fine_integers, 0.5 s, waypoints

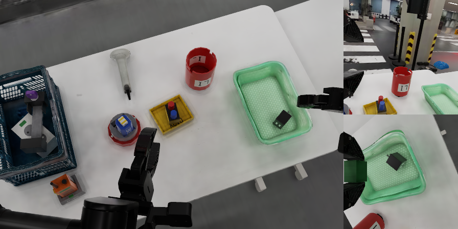R 378 -513 211, 41 13 -90, 35 89 29, 35. L 389 -67 333, 78 -52 -35, -39 3 -92, 48. Camera 129 -21 1166, 34 -12 -93, -34 -94 0
37834,-51335,21131,5749,26766,3055,3461,38910,-6674,33279,-12660,18875,-14542,4767

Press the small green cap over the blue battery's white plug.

38216,-49069,22802,2318,26979,3843,0,36850,-11064,32114,-9496,20146,-14404,4712
